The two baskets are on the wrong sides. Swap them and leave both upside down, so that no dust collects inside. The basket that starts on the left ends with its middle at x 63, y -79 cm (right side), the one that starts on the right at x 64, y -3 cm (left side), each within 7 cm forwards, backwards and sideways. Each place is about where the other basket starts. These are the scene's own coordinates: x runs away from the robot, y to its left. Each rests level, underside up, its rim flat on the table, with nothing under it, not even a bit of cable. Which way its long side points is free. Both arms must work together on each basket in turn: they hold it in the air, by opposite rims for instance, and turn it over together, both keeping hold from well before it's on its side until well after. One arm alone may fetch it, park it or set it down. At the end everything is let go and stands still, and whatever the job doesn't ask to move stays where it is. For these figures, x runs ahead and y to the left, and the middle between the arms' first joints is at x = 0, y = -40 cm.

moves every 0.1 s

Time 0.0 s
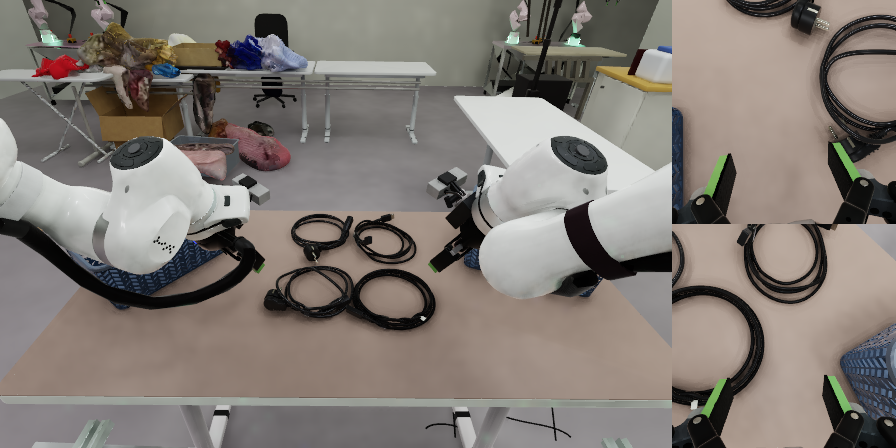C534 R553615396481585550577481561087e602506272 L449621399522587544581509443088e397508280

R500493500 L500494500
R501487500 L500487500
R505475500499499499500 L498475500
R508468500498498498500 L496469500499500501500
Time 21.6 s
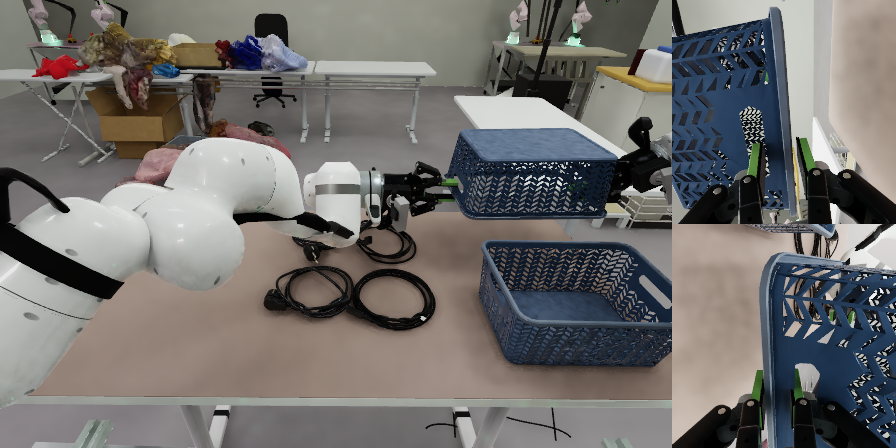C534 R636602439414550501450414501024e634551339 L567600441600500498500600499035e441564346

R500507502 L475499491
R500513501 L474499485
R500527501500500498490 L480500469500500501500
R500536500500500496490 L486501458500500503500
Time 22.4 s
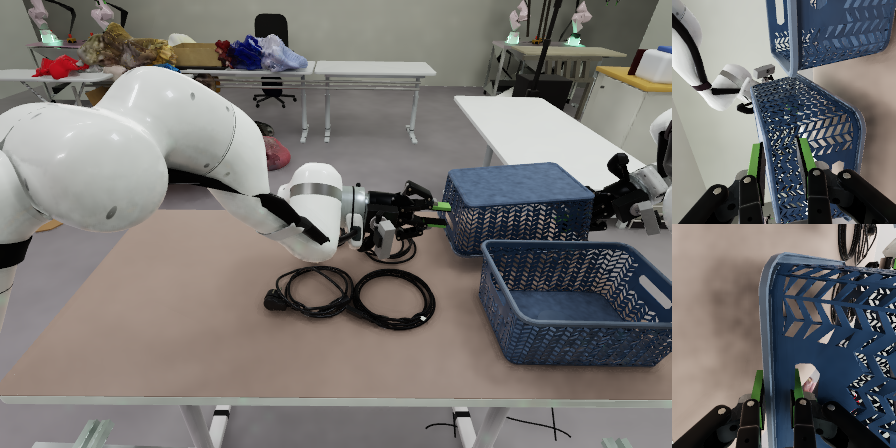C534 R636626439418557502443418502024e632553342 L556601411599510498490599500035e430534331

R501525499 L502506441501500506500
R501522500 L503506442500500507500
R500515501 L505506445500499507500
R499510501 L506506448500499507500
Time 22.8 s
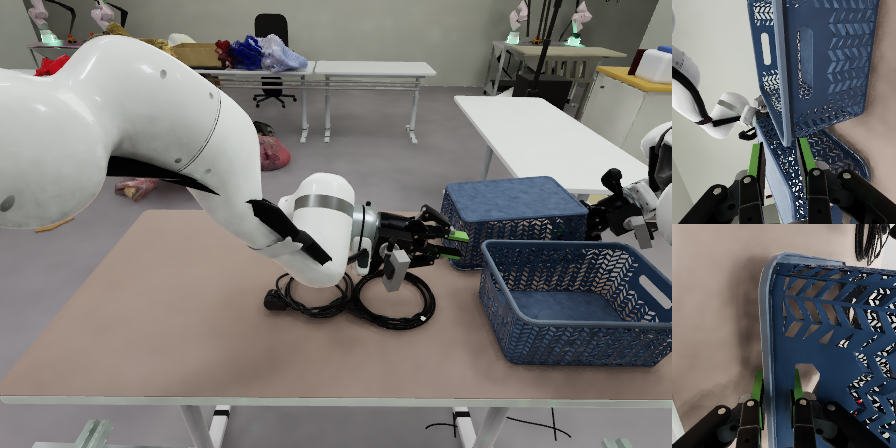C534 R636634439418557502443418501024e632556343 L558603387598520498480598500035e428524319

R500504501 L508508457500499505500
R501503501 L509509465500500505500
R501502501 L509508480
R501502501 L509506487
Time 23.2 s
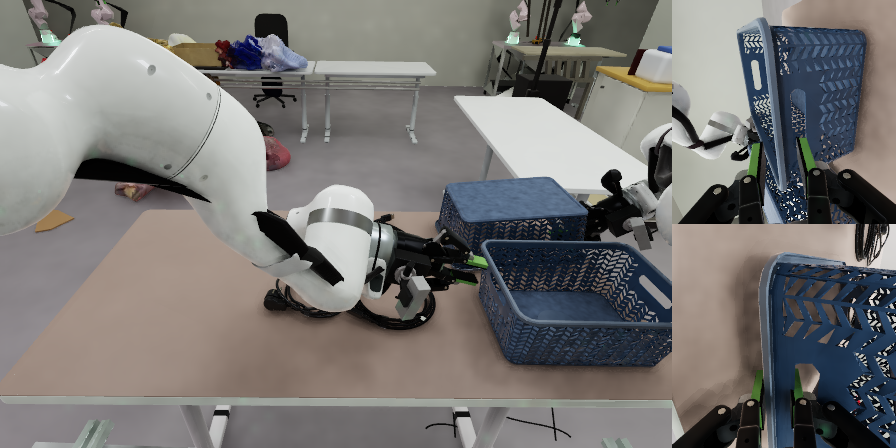C534 R636634439417556502444417501024e632556344 L562606374597526498474597500035e429522314

R501502501 L505503496
R501502501 L503503499
R501502501
hold
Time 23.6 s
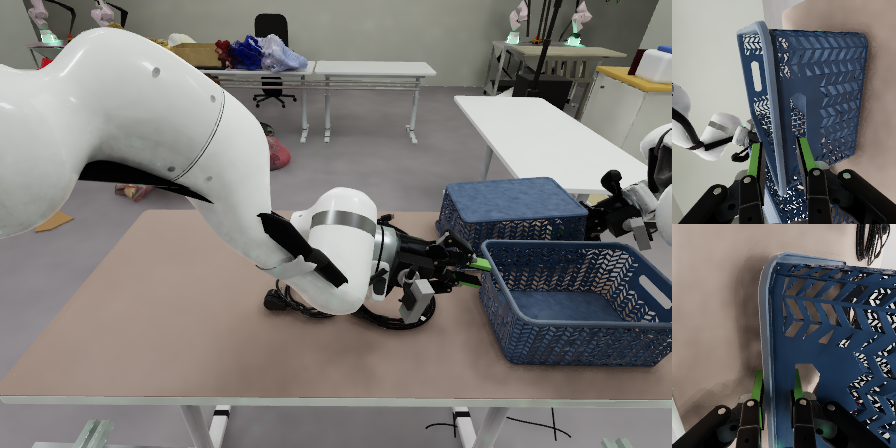C534 R636634439417556502444417501024e632557344 L563607374597525498475597500035e429522314

hold
hold
hold
R500500500500499499514
R500500500500499499509
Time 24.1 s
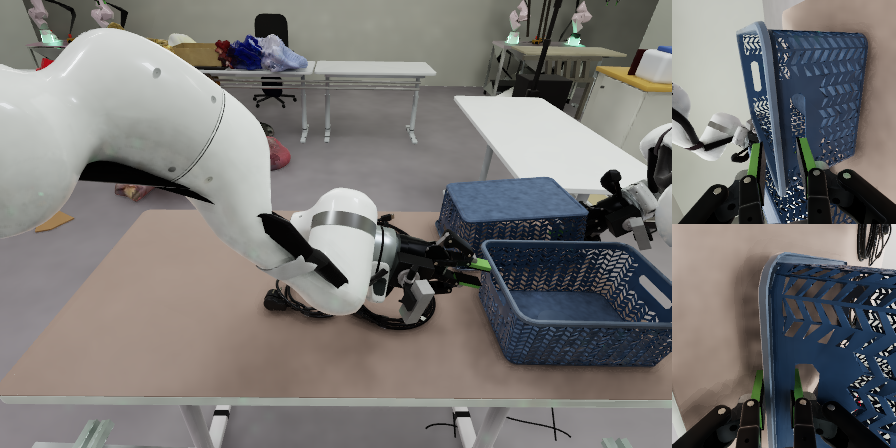C534 R636635439418557502443418501027e632557344 L563607374597525498475597500035e430522314

R503500499500500499509
R505500499
R510500498
R513499499
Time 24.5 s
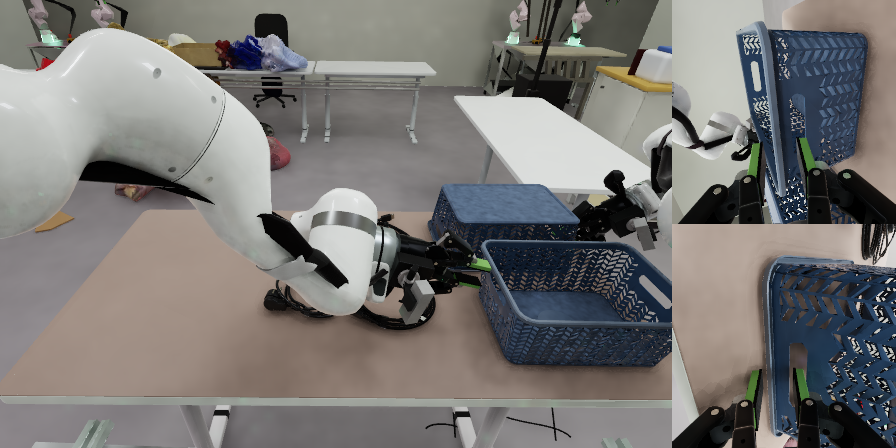C534 R639635439419558502442419501033e634558344 L563607374597525498475597500035e430522314

R518498499
R520498499
R519490493
R516482488
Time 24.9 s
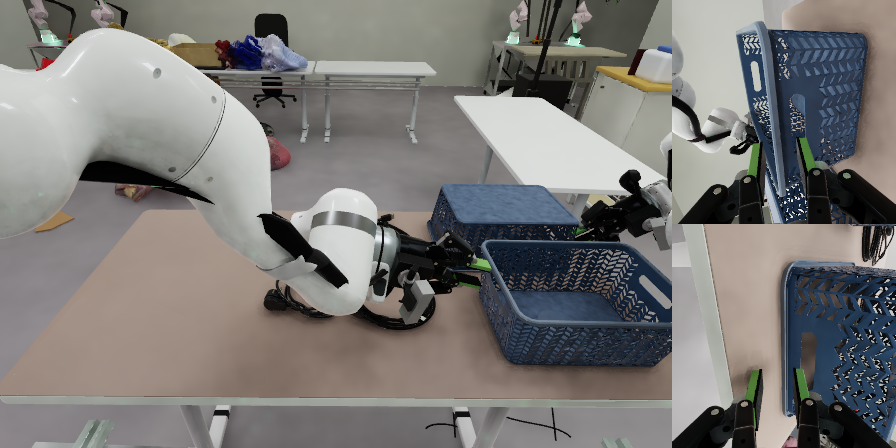C534 R647633438418558502442418501033e639562343 L563607374597525498475597500035e430522314

R513477479499499503500
R512479472499499504500
R511484464500500507500
R509482461500500509500
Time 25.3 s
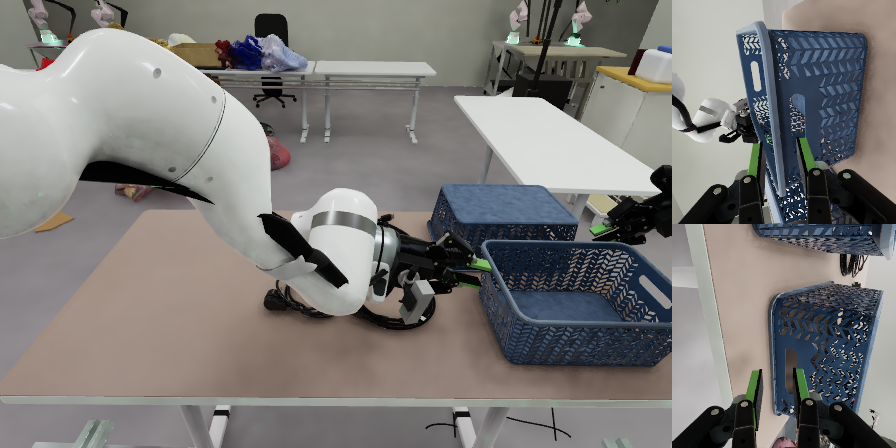C534 R653625426414552502448414501033e642555338 L563607374597525498475597500035e430522314

R506481455500500512500
R506482453501500513500
R505483449501500514500
R503482447500500514500
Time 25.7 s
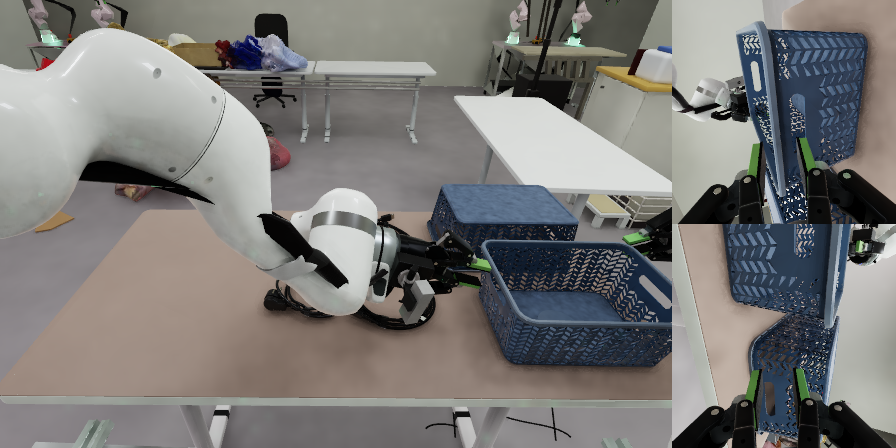C534 R656617406406535502465406501033e645547331 L563607374597525498475597500035e430522314

R501483446500500514500
R500485447501500514500
R498487449501500514500
R497487451501500515500
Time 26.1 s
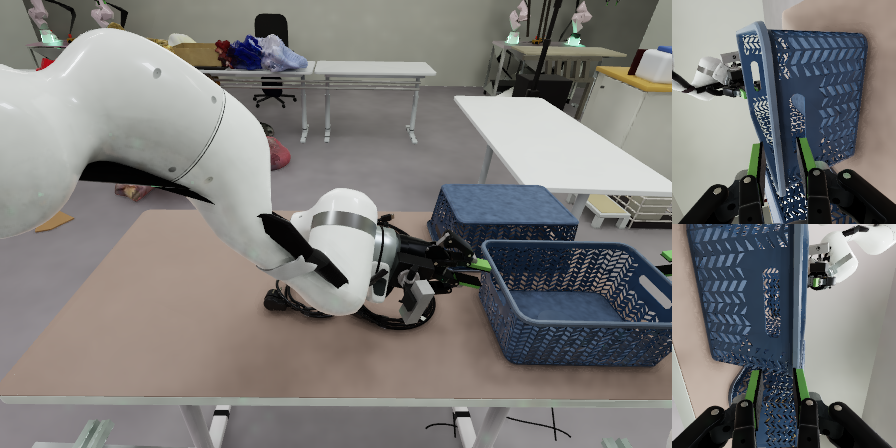C534 R657612385401515502485401501033e648542325 L563607374597525498475597500035e430522314

R494490460501500513500
R492493467501500511500
R489496479500499507500
R488498486500499505500
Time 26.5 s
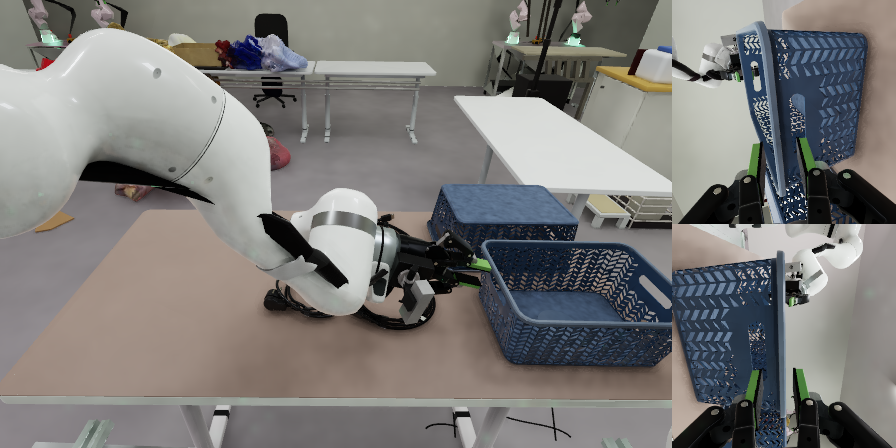C534 R654610373400501502499400501033e649541322 L563607374597525498475597500035e430522314

R493499494
R497498497
R499497499
R499498499
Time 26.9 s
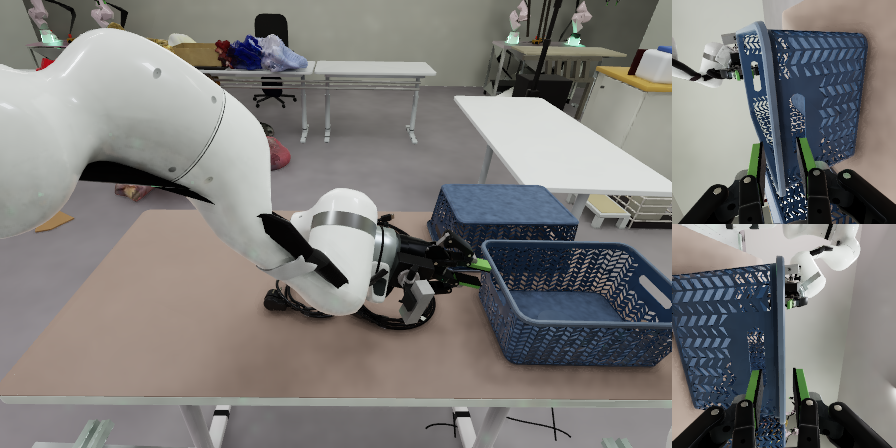C534 R653610372400500501500400500033e649540322 L563607374597525498475597500035e430522314

hold
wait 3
R496499500 L504501500
R492500500 L508502500
R486501501 L515504500
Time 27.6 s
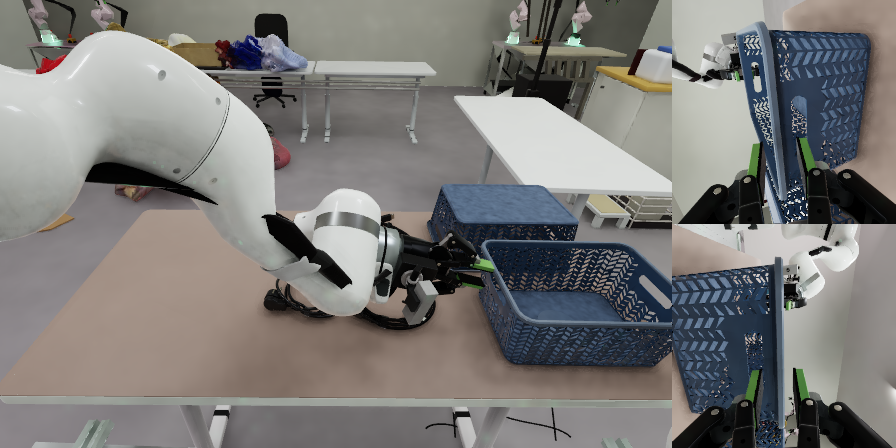C534 R651610372400499501501400500033e648539322 L565608373597525498475597500035e431523315

R482503501 L519506500500499501500
R482502501 L521506500
R483501500 L520505500
R486500500 L517504501
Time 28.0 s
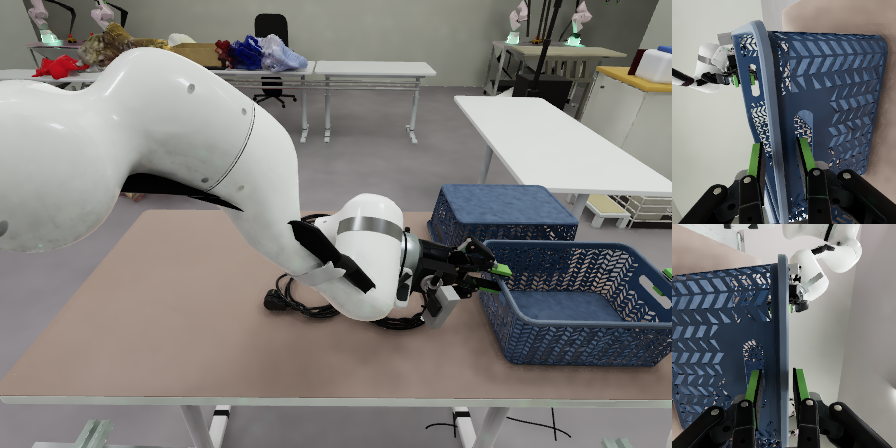C534 R644610372400500501500400500033e645536322 L573610373597526499474597500035e436527317

R488500501 L514504501
R491500501 L510503500
R494500501 L507502500
R497500501 L503500501
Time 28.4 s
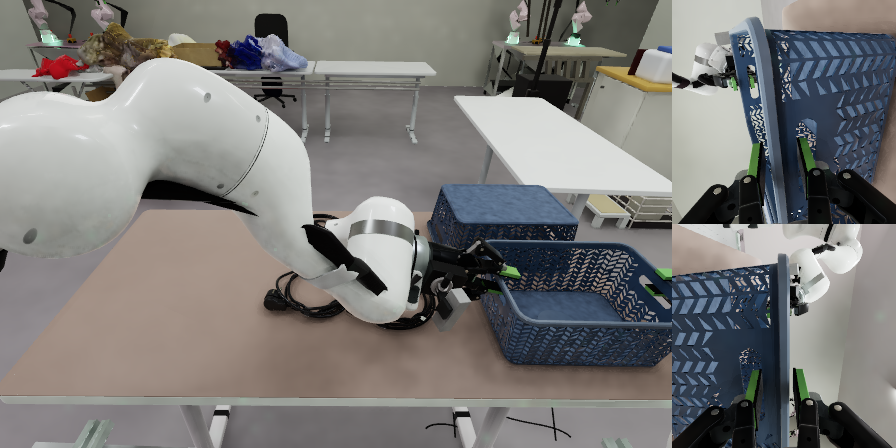C534 R641610372400500501500400500033e643534321 L577611373596526499474597500035e438529318

hold
hold
hold
hold
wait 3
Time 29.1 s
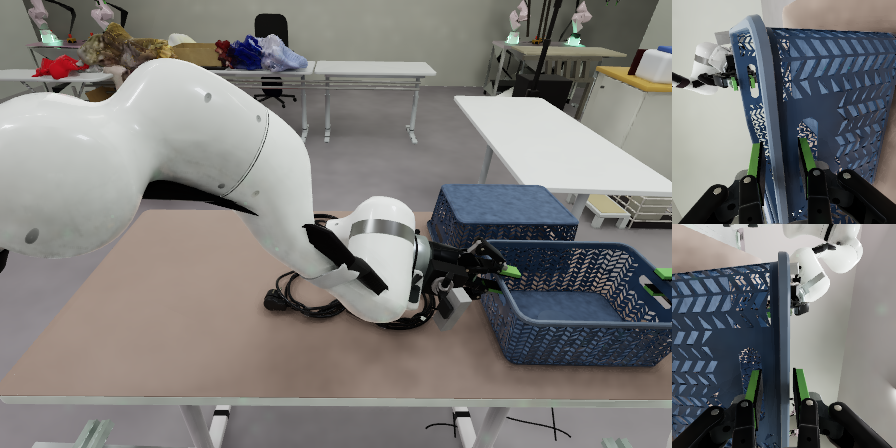C534 R641610372400500501500400500033e643534321 L577611373597526499474597500035e438529319

hold
hold
R500500500500500500466 L500500500500500500466
R500500500500500500466 L500500500500500500466
R500493500500500500470 L500494500500500500468
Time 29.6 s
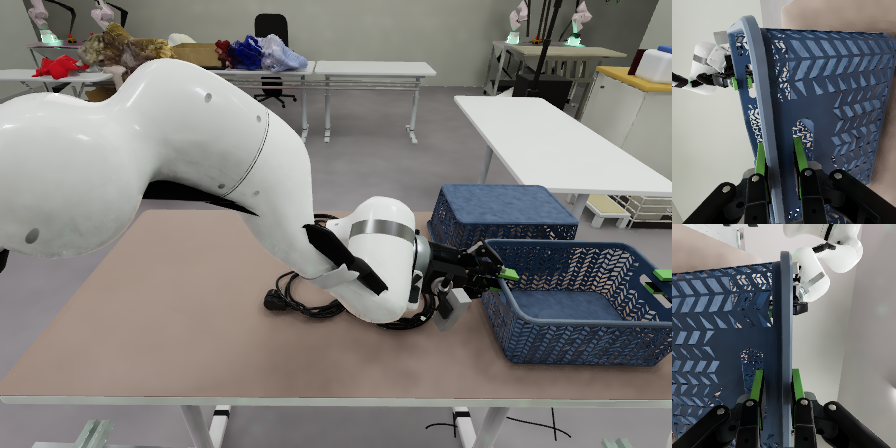C534 R641610372400500502500400500026e642533321 L577611373596527499473596500024e438529318

R500487500500500500474 L501485499500500500477
R500474499500500500474 L500473499500500500477
R499468499500500500474 L500467499500500500477
R492461499506500500490 L493460500507501500490
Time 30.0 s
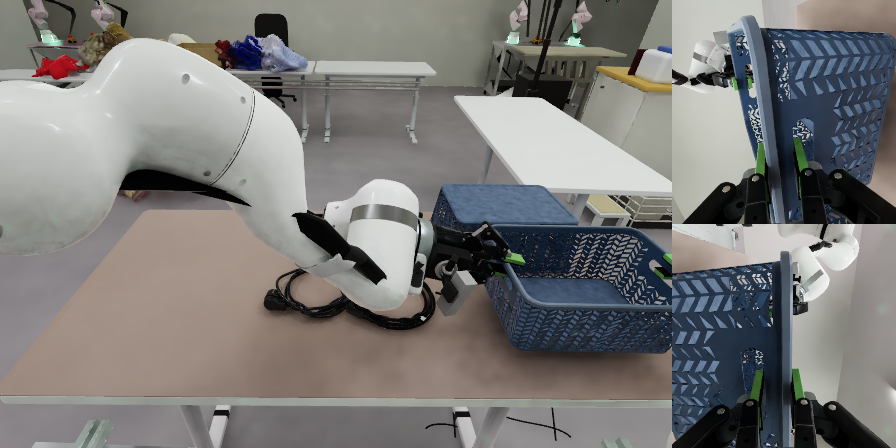C534 R641599372400500502500400498025e640529317 L577600374596526499474596502024e435525315

R485459500513500500490 L486457500513501500490
R474466499519499500490 L475464499519500499490
R468475499523499500490 L469473498523500498490
R462487500525500500490 L463485499525501496490
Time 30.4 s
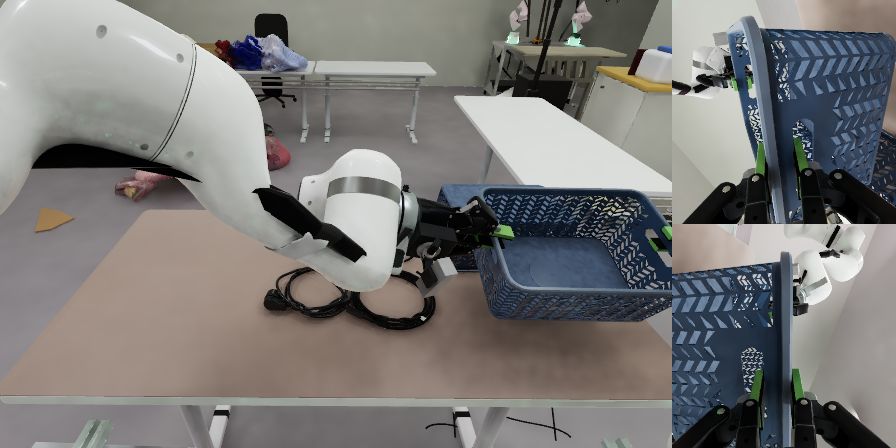C534 R630586373400500501499405468025e632520309 L566587374597525507474591531024e426518307

R459491499525500501490 L461487499524502494490
R454495499524500501490 L455491498524504492490
R450499500524500500490 L451494498524504492490
R444501501524500500490 L445496497524505492490
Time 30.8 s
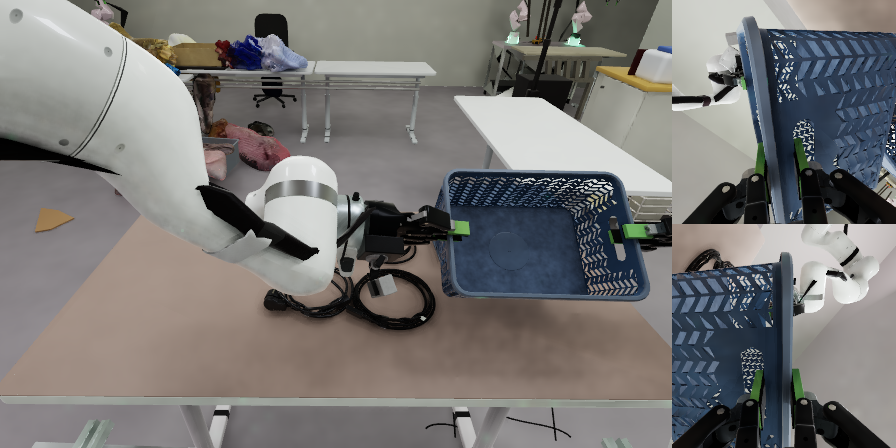C534 R611584373400500501499423436025e623514301 L547585375599514509483576563024e416512299

R442500500524500500490 L443495496524505493490
R441500500524500501490 L441494495524506494490
R440500500523501500490 L441496496523507495490
R441500501523501500490 L441497496523507495490
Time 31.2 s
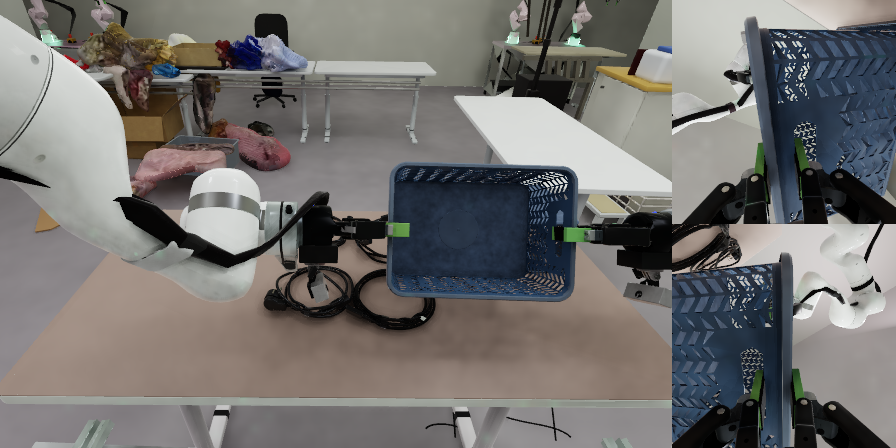C534 R586584373400500501499451413025e614509293 L522584375600504505493549587025e407509293

R441500501524501500490 L441498496524507495490
R441500502524500500490 L441497495524506497490
R441500503524500500490 L441498496524504498490
R441500506524500500490 L442498501524502499490
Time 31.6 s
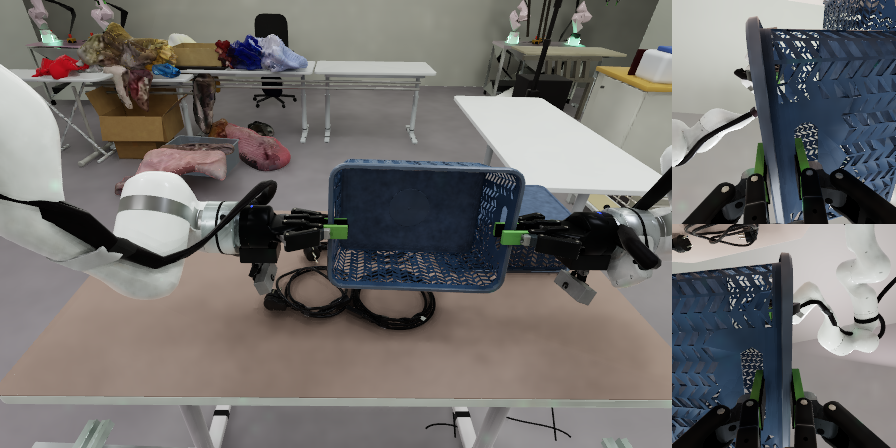C534 R561585374400500502498485401025e607507287 L498584376600501500500515599025e400509289

R442500509523500500490 L442499504523502499490
R443501514523500501490 L443499510523502500490
R444500518523500500490 L444499513523501499490
R446500523522500500490 L446500518522501499490
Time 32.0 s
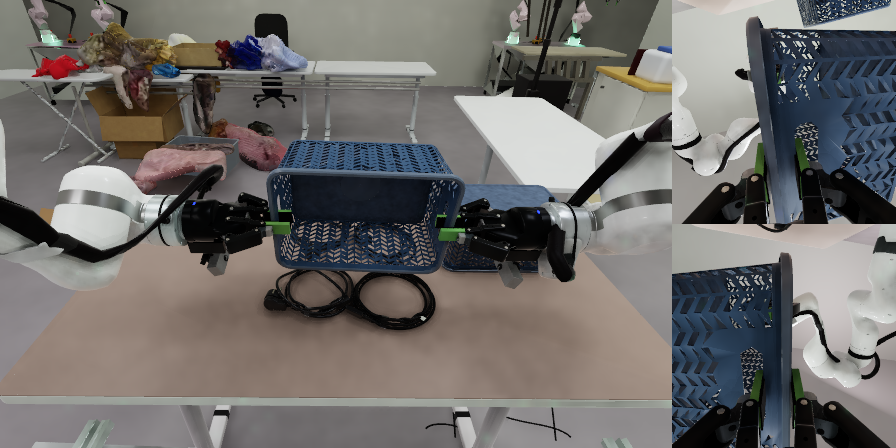C534 R537585380400500502498519402025e603508288 L474584381600500500500480598025e396509290

R447501527522500500490 L447501522522501499490
R448501530521500500490 L448501526521501500490
R449501531521500500490 L449501528521501500490
R449500532521499500490 L450501529521501500490
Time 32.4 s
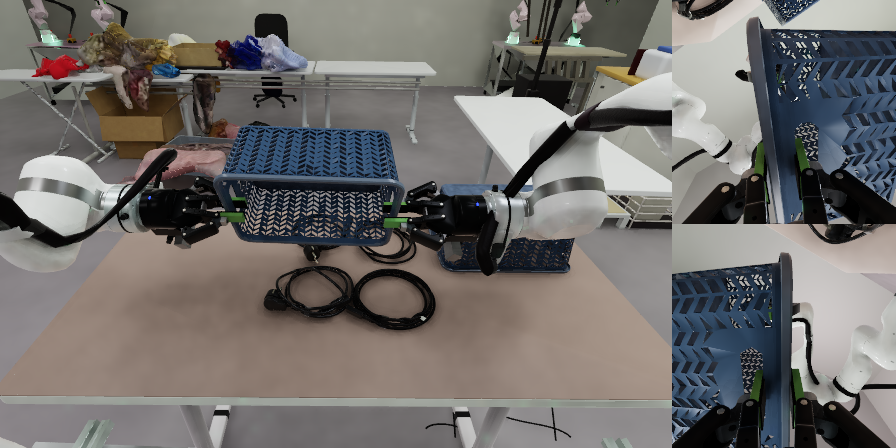C534 R515586391400501502499549413025e599510298 L452584393600500500500450587025e394511301

R449501532521499500490 L449501529521502499490
R449501532521499501490 L450501529521502500490
R449501532521500501490 L449501528521501500490
R449500532521500500490 L450501528521501500490
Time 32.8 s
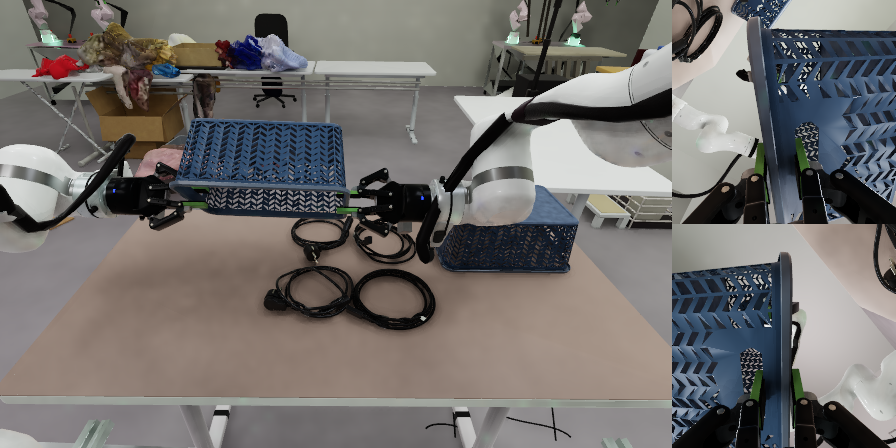C534 R494586404400500502499574433026e594516312 L430585405600500499501426567025e391516315

R449500532521500500490 L449502528520501500490
R449501533521500500490 L449503530520503502490
R449503533521500501490 L449504529521504504490
R450504533521499500490 L450506529521505507490
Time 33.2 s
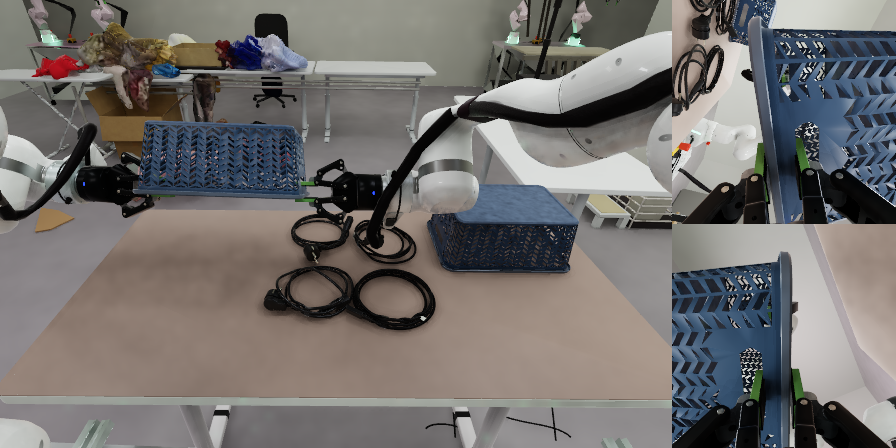C534 R473588416400500502500591459026e587526324 L409587418600504497505409541025e385525329

R450505533521499500490 L450508530522505509490
R452506535521499500490 L452510532522504513490
R454508536521500500490 L453512532521504514490
R457512534518500500490 L456516530518503517490
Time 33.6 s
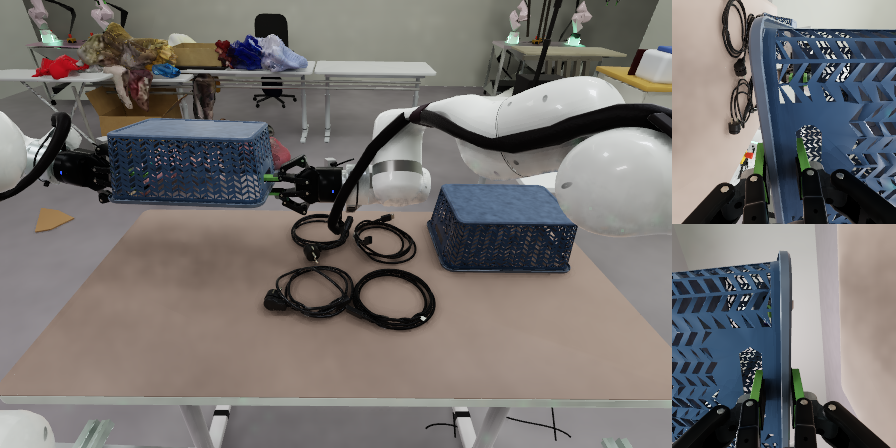C534 R454591430400500502500599488026e577542336 L390591431597523496523403510026e379535339

R458514532515500500490 L457519529515502518490
R468516524509500500490 L466519521508501518490
R477515516504499500490 L476518513503501517490
R490515508 L489517505501501512490
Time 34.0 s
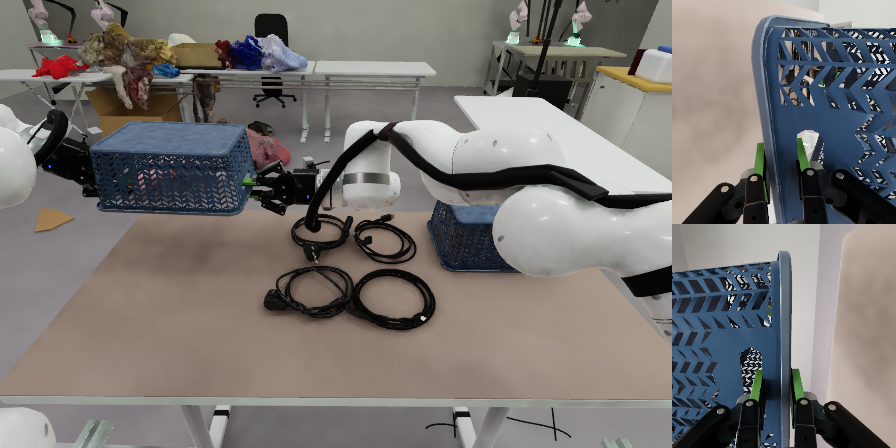C534 R441598438400500502500600500026e568559341 L377599439589546498546411500026e376541343

R496514504 L495516502501500508490
R499509501 L498509498
R500503501 L499502498
L499497499
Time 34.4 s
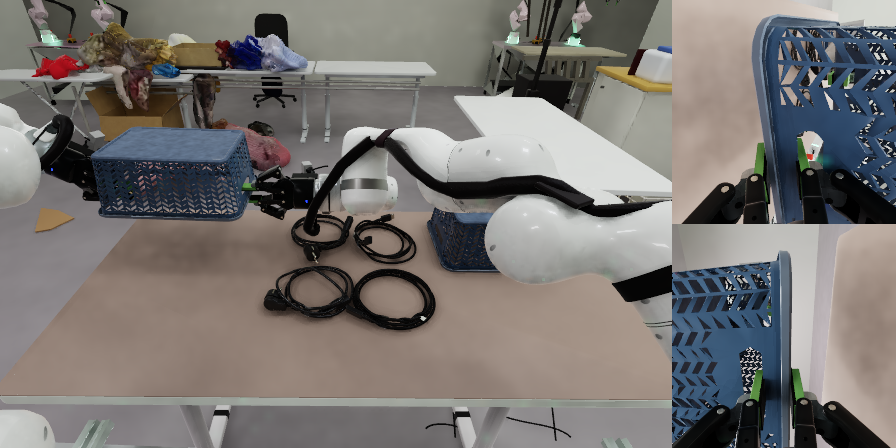C534 R441601438400500502500600500026e567562342 L376603439587550499550413499026e377541343

hold
hold
hold
R500501501500500500514
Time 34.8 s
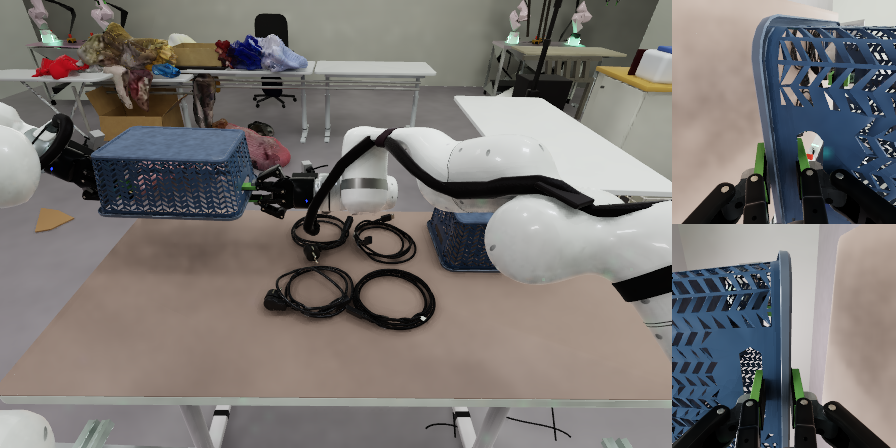C534 R441601438400500501500600500026e567562342 L377602439587550499550413499026e377540343

R500500500500500500508
R504500500500500500508
R508500500
R515499499
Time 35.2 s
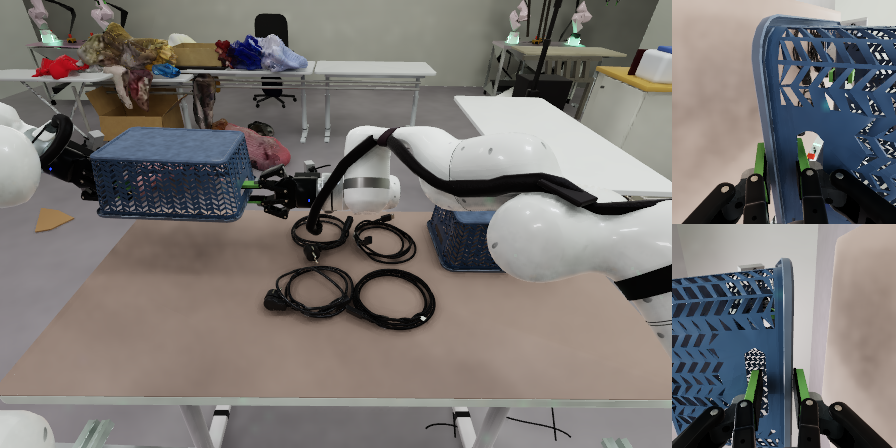C534 R443601439400501502501600499033e568561342 L376603439586551499551414499026e377540343

R519500498
R524499497 L501506500
R527498497 L501513500
R528492496 L501527501500500501490
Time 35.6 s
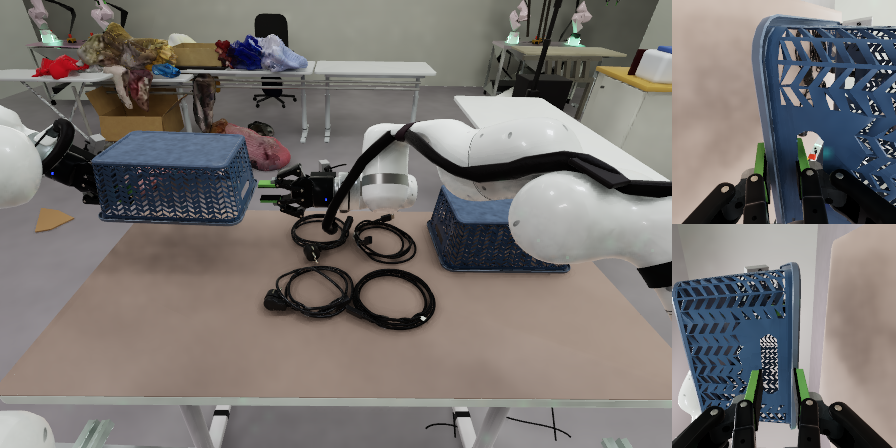C534 R453600439400501502501600499033e574554342 L376607439586551499551414499026e378541343

R526487496 L501535501500500503490
R516485496 L500540501500500505490
R508487496 L500540500500500505490
R501495497 L500536500500500504490
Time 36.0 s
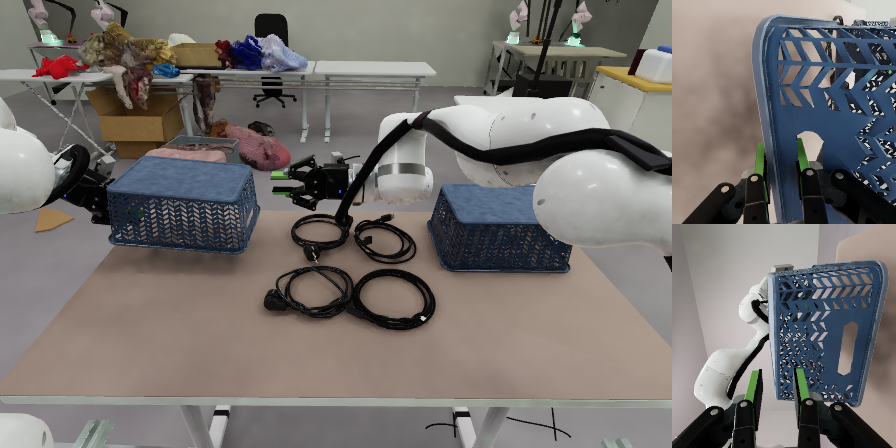C534 R460594438400500502500600500033e578548340 L376623439583556499556417499026e379543346

R500499498 L501533500
R500502499 L500525500
L499521501
L500514501
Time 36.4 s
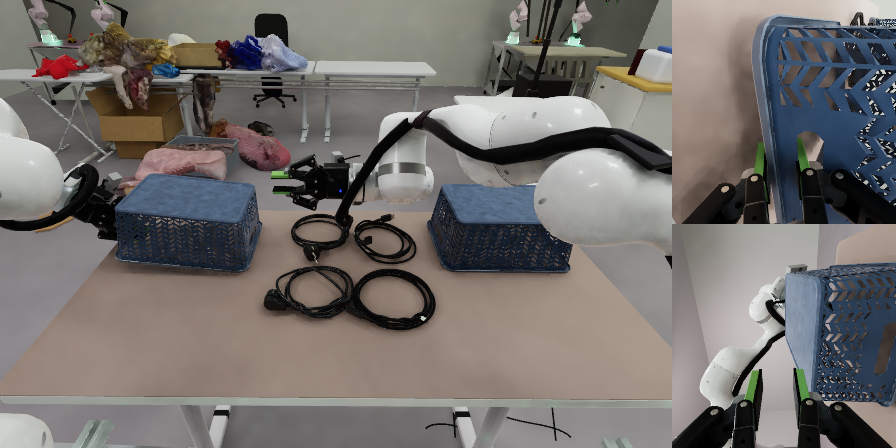C534 R460594438400500502500600499033e578548340 L376633439582557499557418499025e379546348

L500511501
L499507501
L499506501
L499505501
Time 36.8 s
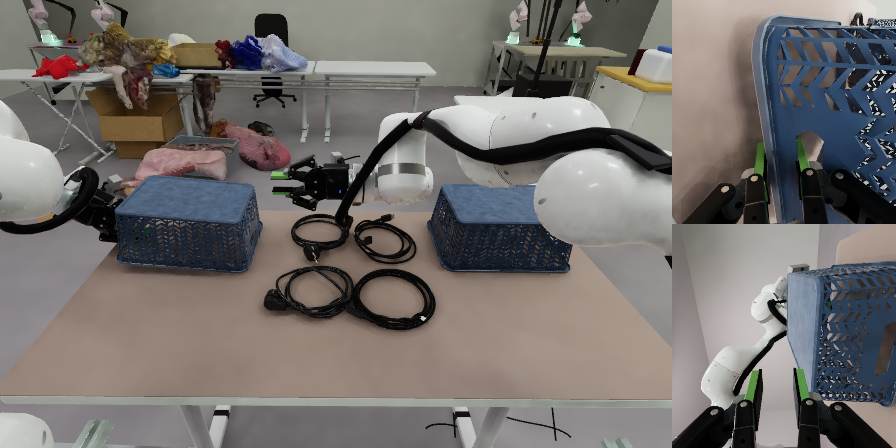C534 R460595438400500502500600500033e578548340 L376634439583556499556417499025e379547348

L499505501
L499505501
L499505501
L499504501
L499503501
L499503501
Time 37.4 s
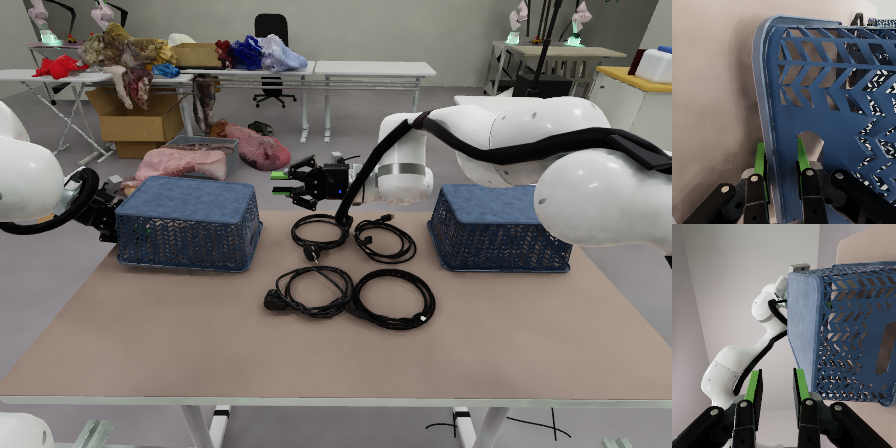C534 R460595438400500501500600500033e578548340 L376634439583556499556417499025e379547348

L499503501500500502514
L499503501500500502509
L496503501500500502509
L493503500499500501505
